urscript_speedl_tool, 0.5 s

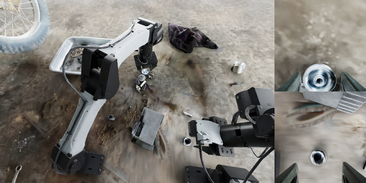R 176 452 51, -50 87 5, 8 -2 100, 54. L 14 537 400, 0 100 2, 98 0 21, 50. Camera 562, -5 89 45, 100 5 0

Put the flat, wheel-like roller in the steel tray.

speedl(in_tool([0.000, 0.000, 0.000, 0.00, 0.00, 0.00]), a=5) # right
rq_move(115) # right
speedl(in_tool([-0.002, -0.002, 0.019, 0.02, -0.02, 0.01]), a=5) # left
rq_move(128) # left
